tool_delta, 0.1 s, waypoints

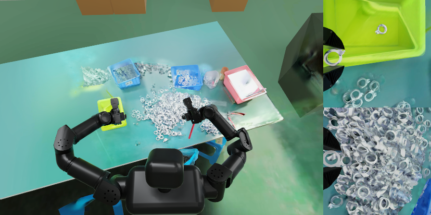R 159 1209 608, -17 89 43, 92 -1 39, 28. L -321 1191 586, -7 92 39, 98 0 18, 28. Camera 1307, -2 87 49, 100 2 0

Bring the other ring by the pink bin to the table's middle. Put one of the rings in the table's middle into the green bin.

R497464499504499493472 L521475515500501499472
